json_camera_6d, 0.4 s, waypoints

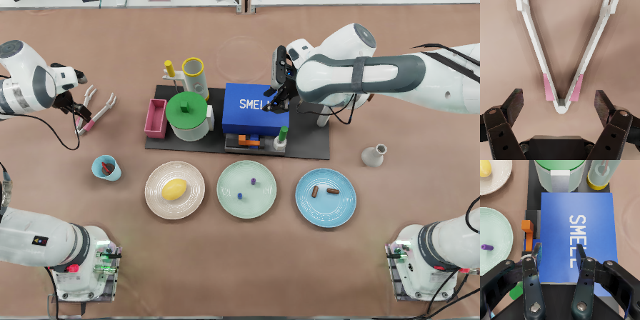R 84 -180 953, -53 26 81, 7 -93 35, 46. L -574 -154 1107, 1 35 94, 93 35 -14, 82. Camera 1034, -1 -34 -94
{"right": {"position": [0.084, -0.180, 0.953], "rotation": [-0.843, -0.243, -0.481, 0.072, -0.935, 0.347], "gripper": 0.046}, "left": {"position": [-0.574, -0.154, 1.107], "rotation": [0.373, -0.868, 0.326, 0.928, 0.347, -0.139], "gripper": 0.082}}

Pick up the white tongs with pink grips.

{"right": {"position": [0.084, -0.180, 0.953], "rotation": [-0.843, -0.243, -0.480, 0.072, -0.935, 0.347], "gripper": 0.047}, "left": {"position": [-0.572, -0.138, 1.143], "rotation": [0.392, -0.865, 0.314, 0.920, 0.363, -0.148], "gripper": 0.082}}
